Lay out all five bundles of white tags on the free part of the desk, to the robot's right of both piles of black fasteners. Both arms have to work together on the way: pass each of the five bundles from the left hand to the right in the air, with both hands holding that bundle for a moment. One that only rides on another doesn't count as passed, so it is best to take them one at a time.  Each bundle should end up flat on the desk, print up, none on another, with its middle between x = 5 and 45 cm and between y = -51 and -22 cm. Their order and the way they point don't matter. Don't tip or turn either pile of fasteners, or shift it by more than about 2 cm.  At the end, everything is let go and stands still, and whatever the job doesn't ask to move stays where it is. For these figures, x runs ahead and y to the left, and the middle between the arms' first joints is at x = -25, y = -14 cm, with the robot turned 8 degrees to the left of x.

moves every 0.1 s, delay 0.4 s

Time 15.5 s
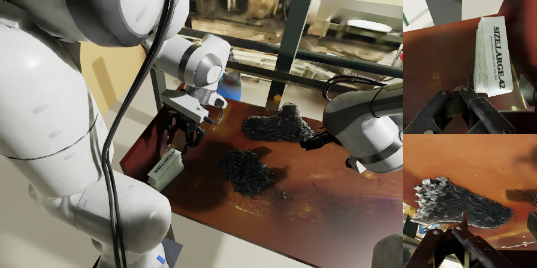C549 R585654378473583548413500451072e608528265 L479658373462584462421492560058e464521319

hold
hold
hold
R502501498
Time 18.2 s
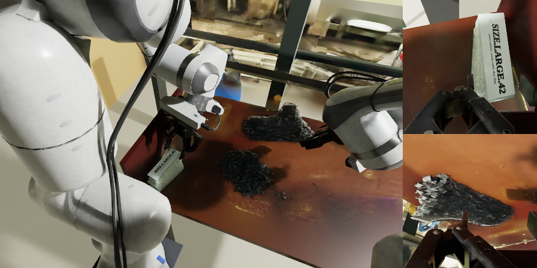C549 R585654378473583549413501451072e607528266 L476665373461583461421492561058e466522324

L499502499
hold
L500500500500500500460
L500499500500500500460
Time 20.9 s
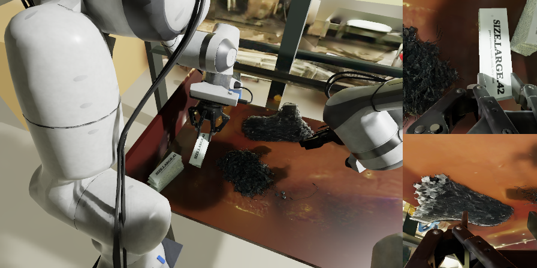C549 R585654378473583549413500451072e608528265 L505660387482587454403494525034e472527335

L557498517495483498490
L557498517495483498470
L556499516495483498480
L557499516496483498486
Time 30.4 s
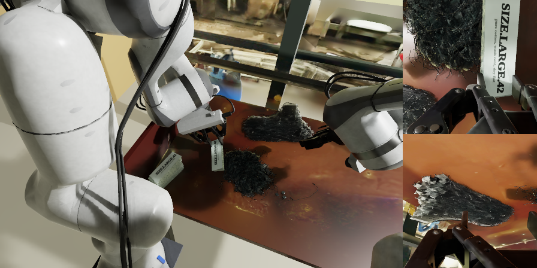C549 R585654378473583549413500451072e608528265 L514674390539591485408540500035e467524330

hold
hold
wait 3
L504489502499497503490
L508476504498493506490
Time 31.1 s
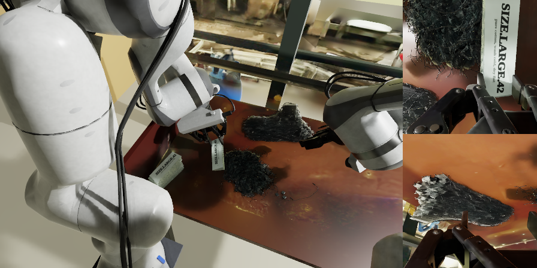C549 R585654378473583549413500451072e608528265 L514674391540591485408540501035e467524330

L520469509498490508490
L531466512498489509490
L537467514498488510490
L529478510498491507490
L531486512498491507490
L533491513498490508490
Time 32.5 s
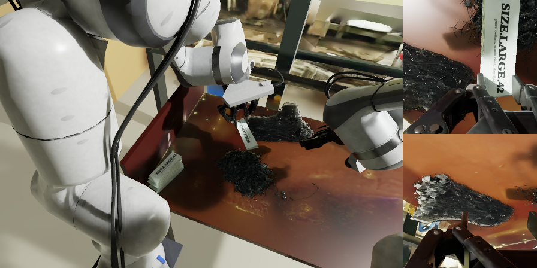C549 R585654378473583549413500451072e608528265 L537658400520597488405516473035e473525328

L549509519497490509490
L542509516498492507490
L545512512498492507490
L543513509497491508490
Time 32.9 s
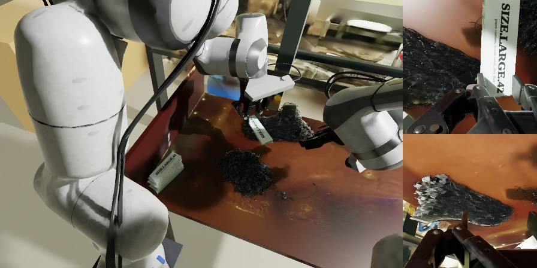C549 R585654378473583549413500451072e608528265 L547657404512598487407507464035e478528333

L543513507497491508490
L542512506498492507490
L532512505498495505490
L525510500499498502490
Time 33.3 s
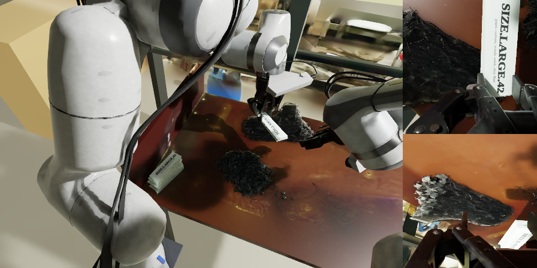C549 R585654378473583549413500451072e608528265 L558658406505599486411499455035e486533338

L519509495
L516507492
L514506490
L514505490
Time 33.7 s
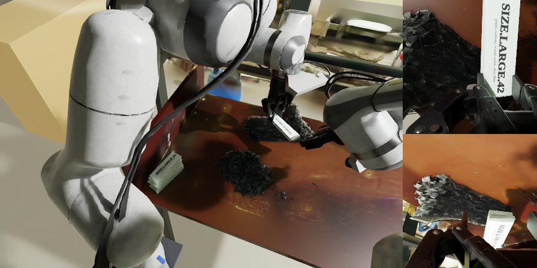C549 R585654378473583549413500451072e608528265 L566659406500599485415492449035e491538340

L513505490
L512505489
L512505489
L511505490
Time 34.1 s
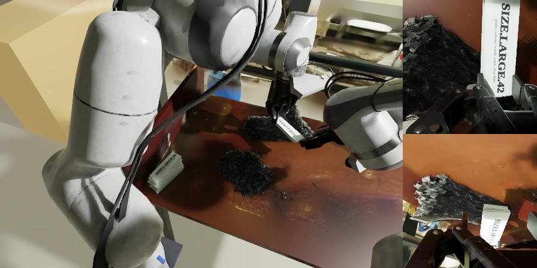C549 R585654378473583549413500451072e608528265 L569660404500599485415492448035e493539340

L509505492
L507505494
L506505495
L506505495
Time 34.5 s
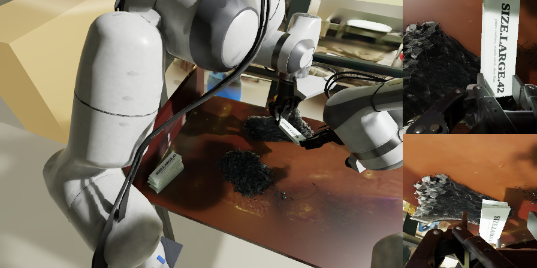C549 R585654378473583549413500451072e608528265 L570660402500599485415492448035e493539340

L506505496
L505505497
L504504499
L503503501
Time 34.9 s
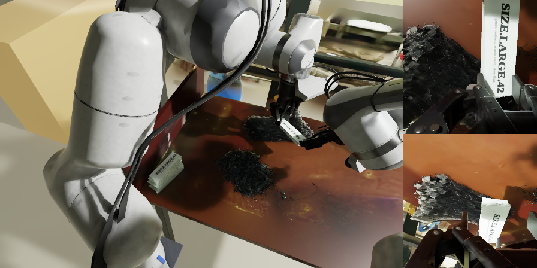C549 R585654378473583549413500451072e608528265 L571660402500599484415492449035e494539339

L502502502
L502501502
hold
hold
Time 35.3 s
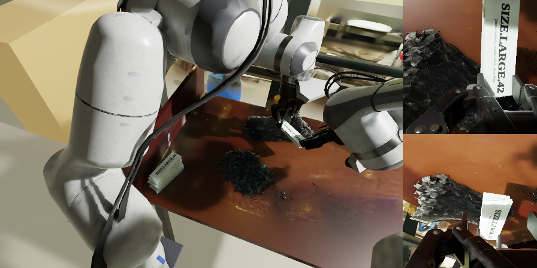C549 R585654378473583549413500451072e608528265 L572661400500599484414491449035e494539340

hold
hold
hold
R497508505
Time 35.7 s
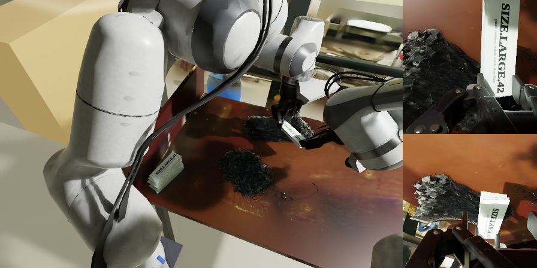C549 R585654378473583549413500451072e608528266 L572661401500599485414492449035e494539340

R495517510
R494517512
R493513514
R495508514
R497506514
R498503512
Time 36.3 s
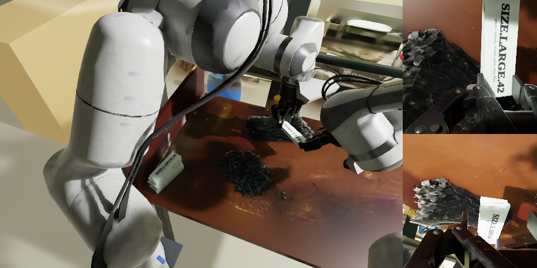C549 R584658379474584548413501451072e608529269 L572661401500599485414492449035e494539340

R499501510
R500499508
R501498507
R501498507501500501460
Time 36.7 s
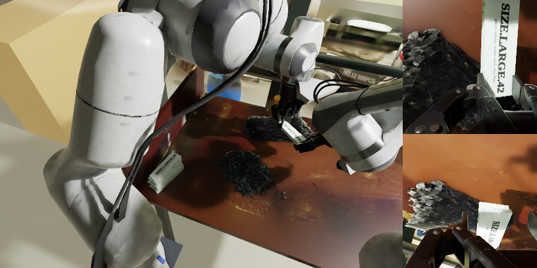C549 R583661381474584547413501451072e609531274 L572661401500599484414492449035e494539340

R501498507501500501460
R500498506501500501460
R499499504501500501460
R499500502501500501460
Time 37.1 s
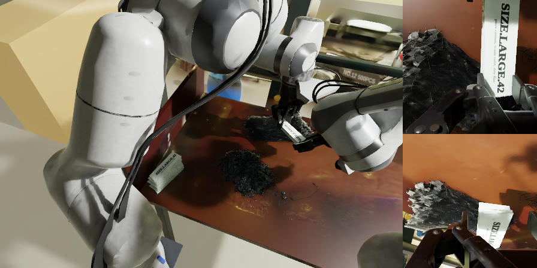C549 R583661381474584548413500451070e610532275 L572661401500599484414492449035e494539340

R500500500500500500460
R500500500500500500464
R500500500500500499464
R500500500500500499464
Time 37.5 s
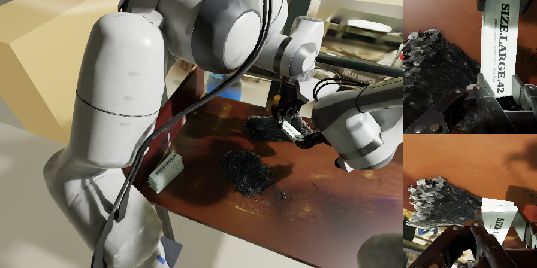C549 R583661383473583549412500452037e610532275 L572661401501599484414492449035e494539340

hold
hold
hold
L500499499500500500524
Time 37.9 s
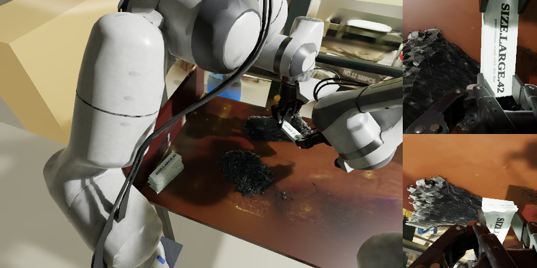C549 R583661383473583549413500451037e611533275 L572661401501599484414492449035e494539340

L500499499500500501524
L500499499500500501524
L500499499500500501518
R506501491 L498491503500500501510
R511502484 L496482506
R517503474500494500490 L481479504498505501500
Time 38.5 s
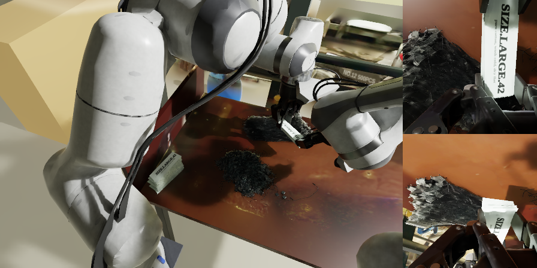C549 R582661383473583549413500451037e611533275 L572661401501599484414493449049e494539340

R520503466500488500490 L465479500495511501500
R516502469499487501490 L464484499495512501500
R513501469499485502490 L457489493494514500500
R509500468500482503490 L454492485493516500500
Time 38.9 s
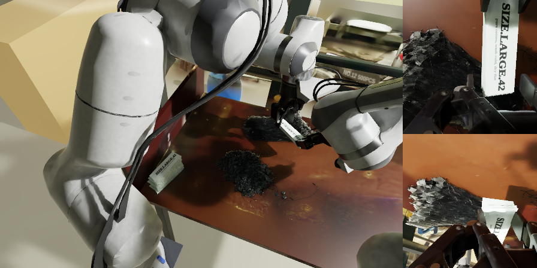C549 R585662381474583549413501451037e612532273 L572659402501599485414493449059e493539339

R507501466500481503490 L452494480492518500500
R508501463500480503490 L449494477491519500500
R509501461500479503490 L448494477491519499500
R508501461500480503490 L450494477492519499500
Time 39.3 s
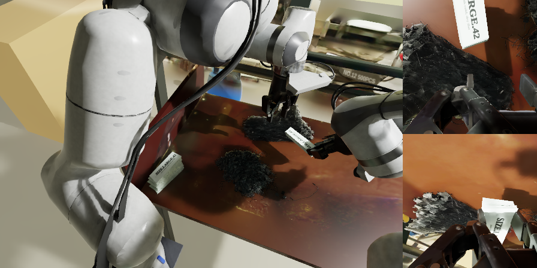C549 R591663373469584544420502440037e614532265 L562656402498598481409490460059e489536338

R508501461500480502490 L449494477492519499500
R507502461500481502490 L449494476492519499500
R506502461500482502490 L450494477492519499500
R507502461500487502490e506506464 L449495477492519499500
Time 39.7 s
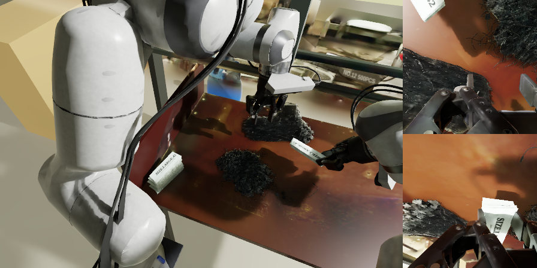C549 R595664363461584537433501426037e616532257 L548656398494596474404488477059e484532336

R508502460500492502490 L448495478492519499500
R507502460500496503490 L448496479493519499500
R506502458500497503490 L446496480493520500500
R506503458500498503490 L445496480493520500500
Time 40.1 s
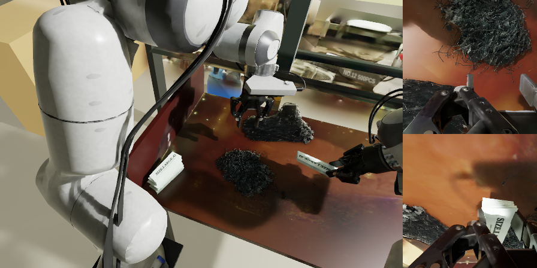C549 R600665354455584531446502416037e617533250 L535656393490594468401487494059e479529334

R506503459499498502490 L446496480493520500500
R506503459499498502490 L446496481493520500500
R506503459499498502490 L445497481493520500500
R505504460499498502490 L446497481494520500500
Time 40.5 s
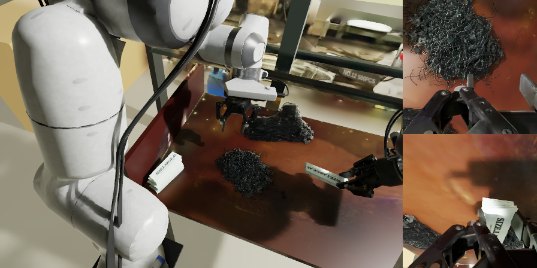C549 R604667344455584530447502415037e616533242 L522656387485592464401489512059e475526331

R506505459499498502490 L446497481493520500500
R505506459499498502490 L446498481493520500500
R505506460499498502490 L447498482493520500500
R506508461499498502490 L448499482493519500500
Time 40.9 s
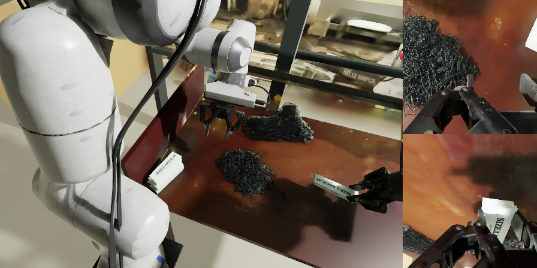C549 R609668334455584530447502415037e614533235 L508657383479590461405491530059e471524328

R505509464499498502490 L451499484493518500500
R504510467499498502490 L457499486494516500500
R502509471498498502490 L463498488495515500500
R499507476498498503490 L472497492496512500500
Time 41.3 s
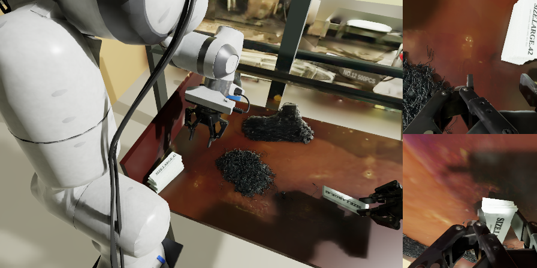C549 R613670325455584531447502415037e612533230 L494659378472587459412493546059e468523325

R496507482498498503490e502506488 L478500494498508499500
R495508486498497502490 L483503497499505499500
R494508489498498502490 L484505499500504499500
R492507492499498502490 L486507501500504499500
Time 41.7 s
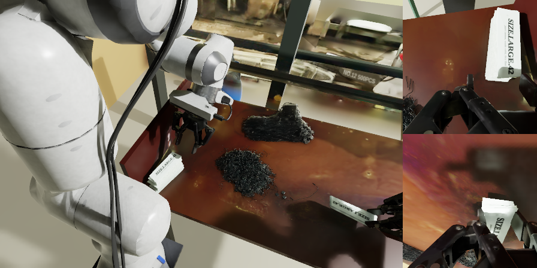C549 R616673319455584531447503415037e611533227 L484660374467585458418496557059e466522323

R493507495 L487507501501504499500
R494507496 L488508502501504500500
R495507497 L488508502500503500500
R496506497 L489507502500503500500
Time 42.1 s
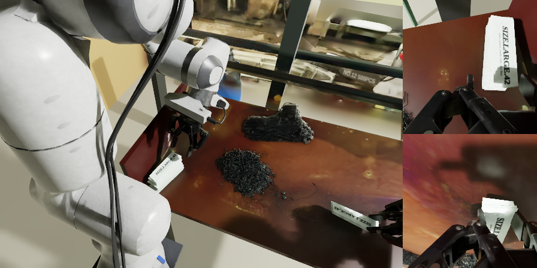C549 R616675317454584530447501415037e612534227 L481662372466584458419497558059e466522323

R497504498 L491506504500503499500
R497502498 L492504504500503499500
R498501498 L493503505500503500500
R498501498 L494503505500503500500
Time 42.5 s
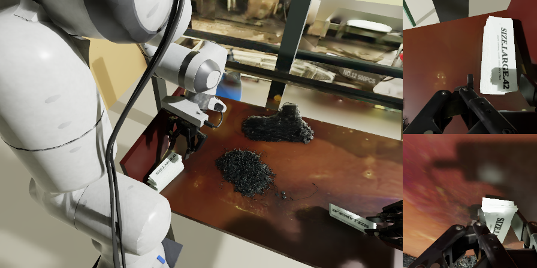C549 R615677316454584529448501415037e613535228 L480663372466584458419496559059e466522323

R498501498 L494503505500503500500
R498500498 L495503504
R498499499 L496502503
R498499499 L498502501
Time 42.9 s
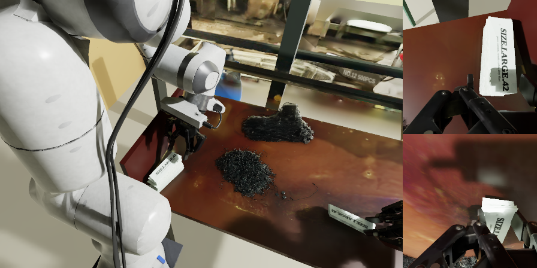C549 R615677316454584529448501414037e614535228 L479664372466584459419496559059e465522323

R499499499
R500499498
R500499498
R500499497
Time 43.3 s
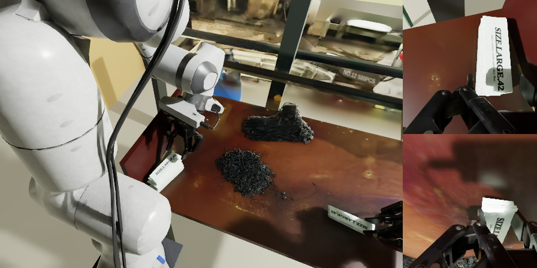C549 R614678316453583529449502414037e615536227 L477664373465584459421497561059e465522324

R500499498
hold
hold
hold
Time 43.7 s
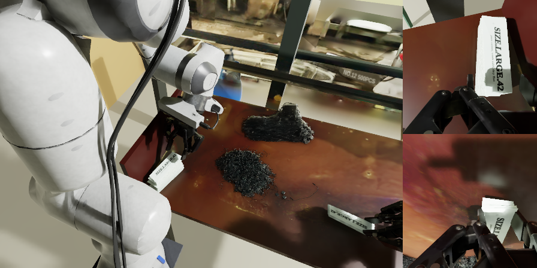C549 R615678316453583529448501414037e615536226 L477665373465584459421497561059e466522324

hold
hold
hold
hold
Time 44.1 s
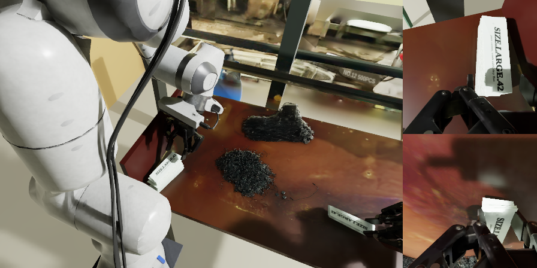C549 R614678316453583529448501414037e615536226 L477665373465584459421497561059e466522324

hold
R500504499 L498502499
R499508499 L496504497500499500500
R499512499 L496504497
R499515500 L496504497
R500514503 L496508498
R501512505 L496513498
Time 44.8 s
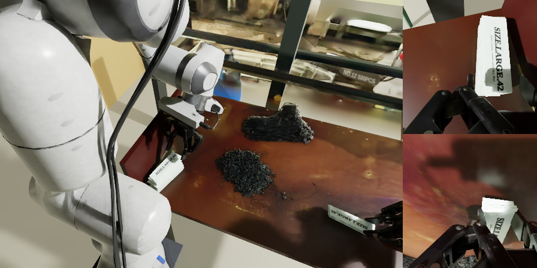C549 R614678316453583529448501414037e615536226 L477665373465584459421497561059e466522324

R502508506 L497516499
R502506505 L497517499
R503505505501500499515 L497512499
R503505504501500498515 L497508500
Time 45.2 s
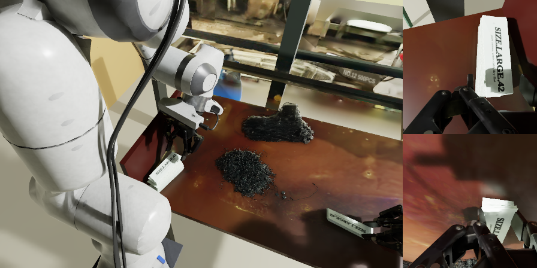C549 R614680314451583528449498414037e616537227 L477666372466585459421497561059e466522325

R502505505501499498515 L497504500
R502504504501499499509 L497501501
R501503503 L497500501
R501501501 L497500501
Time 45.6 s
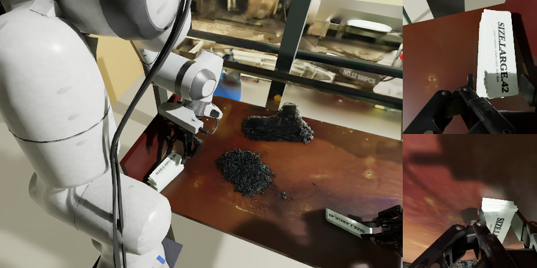C549 R614681315451583528449498414042e618538228 L477670372466584459421497561059e467523327

R502490499 L498500501
R503480498
R502471501501502500521 L500500500500499500460
R498466501500505500521 L500500500500499500460
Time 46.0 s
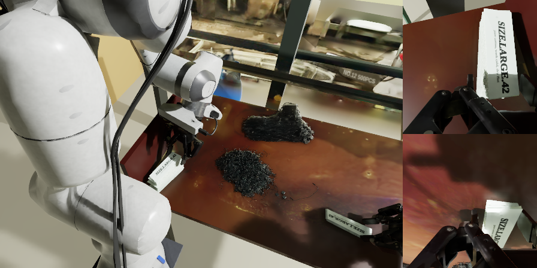C549 R614682316452583528449499414052e618538228 L477670372466584459421497561059e467523328

R489466509498508501519 L500500500500499500460
R480468517497510503509e477490489 L501500499500500500460
R474471523496511504500e483491495 L501500499500500500461
R476479518497509504500 L501500499500500500464
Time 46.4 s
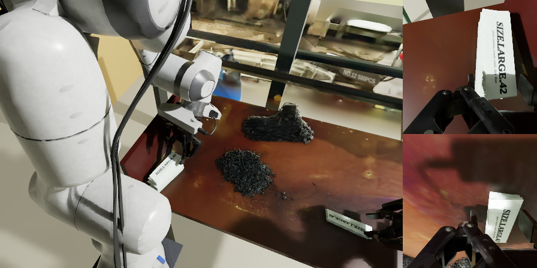C549 R617676318454583531449504414063e615537226 L476670372466584459420497560047e467523328

R476482522498510503500 L501500499500500500464
R475484526499511503500 L501500499500500500464
R472484531499512503500
R475489524498510503500
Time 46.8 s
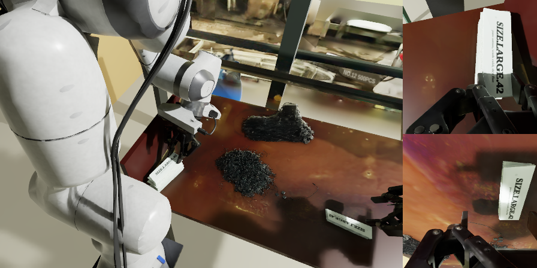C549 R613667326457584533443503418072e610534223 L476670372466584459420497560035e467523328

R474491527498510503500
R474492529497510503500
R472491534497511503500
R476494526497509502500
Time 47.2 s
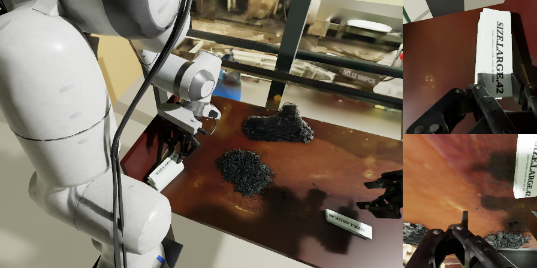C549 R609661335460583538436503423072e610534225 L476670372466584459420497560035e467523328

R477496527496509501500 L501496499
R479497528496510501500 L501491499
R479498533496511501500 L501487499
R483500525495509500500 L501486499
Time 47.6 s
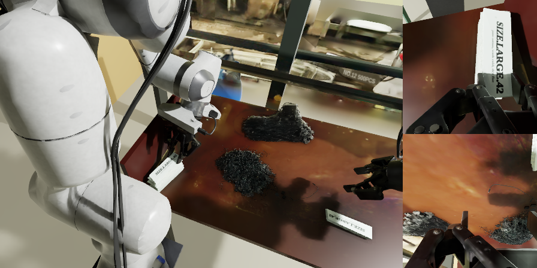C549 R603657346461582542430503429072e612533230 L476670372466584459420497560035e467523328

R484502527495509499500 L501486499
R485503529494510499500 L500488498
R484503532495511499500 L499489497
R487504526495509498500 L499490496
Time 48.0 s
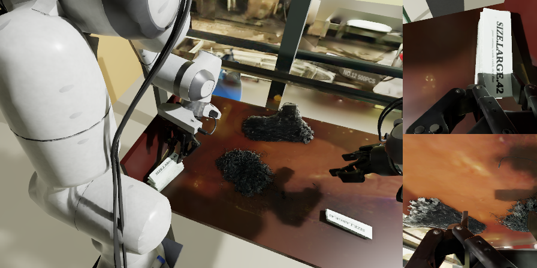C549 R596654356463581546424502435072e615533238 L476670372466585459420497560035e467523327

R489506523495508498500 L499490496
R492507519495508498500 L499491497
R494508517496508498500 L500493498
R494507514496507498500 L500496499
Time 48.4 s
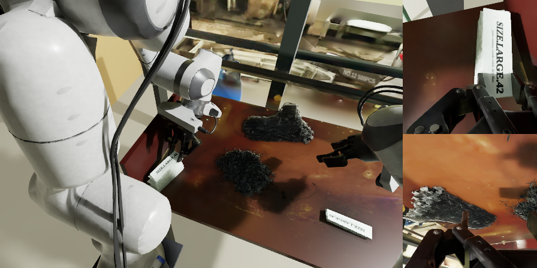C549 R591653366466581548419501441072e615531248 L477669373466585460420497560035e466523326

R495506511496506498500
R497505509496505498500
R499505507497505498500 L501502499
R499505506497505498500 L501502499
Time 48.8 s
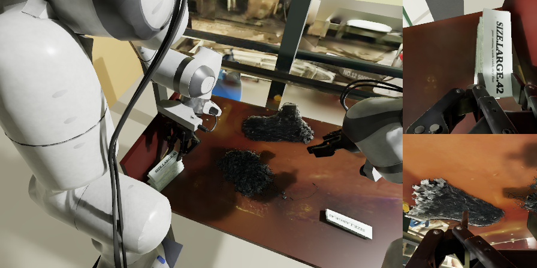C549 R587653373468581549416500445072e613530257 L476667372466585459420496560035e466522325

R499504506497505498500 L501502499
R498504506497505498500 L500502499
R499503504497504498500
R501503501497503498500
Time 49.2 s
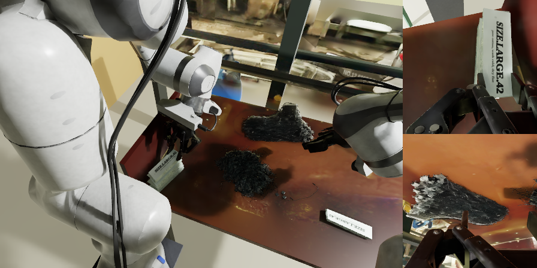C549 R586654376470582549415500447072e612530262 L476666372466585459420496560035e466522325

R502503499497503498500
R503503497497503498500
R502503497497503498500
R502503497497503498500
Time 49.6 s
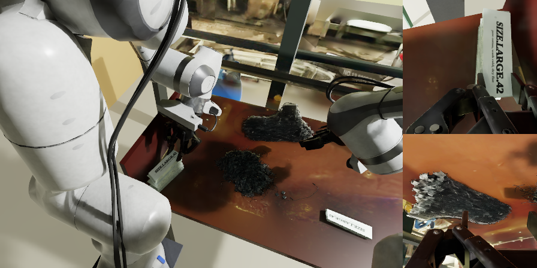C549 R585654379470582549414500449072e612530264 L476666372466584459420497560035e466522325

R501502497498502498500
R501501498
hold
hold
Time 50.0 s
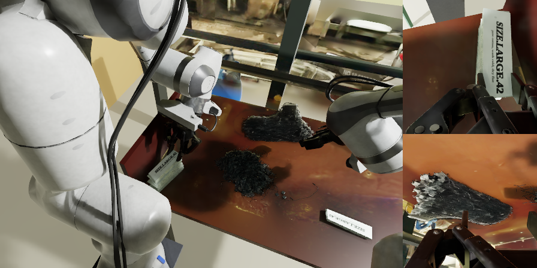C549 R585655378471582549413499450072e611530265 L476666372466584459420497560035e466522325

hold
hold
hold
hold
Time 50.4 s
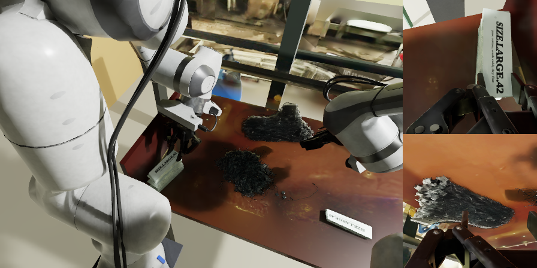C549 R586655378474584548413501451072e608529266 L476667372466584459420497560035e466522325

hold
L501500502
L510495506501496500490
L519490509501492500490
L531488515501487501490
L539487518500484502490
L544488519499482503490
L535492514498486504490
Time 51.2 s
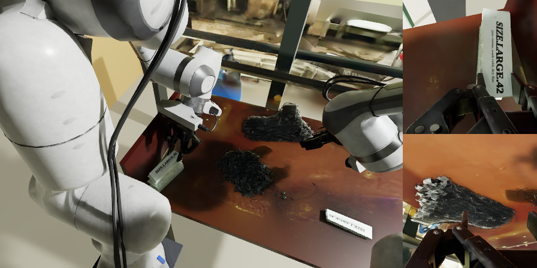C549 R586655378474584548413501451072e608528266 L478666372468585458419498558035e466522325

L535494514497486504490
L538495515497485504490
L543494517497483504490
L534495514498486505490
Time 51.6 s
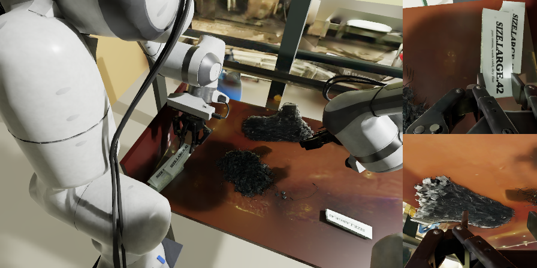C549 R585655378473583548413500451072e608528266 L489663378476586455411499546035e468524328

L535495514498486505490
L538495515497484504490
L543494517497482504490
L534495514497486504490
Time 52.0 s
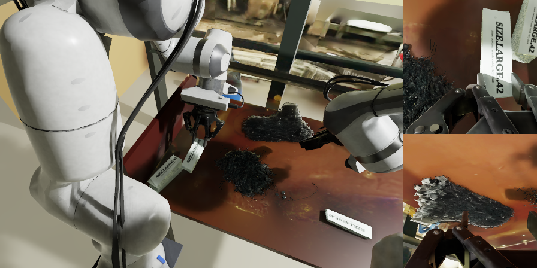C549 R585655378473583548413500451072e609529265 L500662382483586452406500533035e471526333

L536496515497486504490
L539496515497484504490
L544495517498482504490
L535496513498486504490
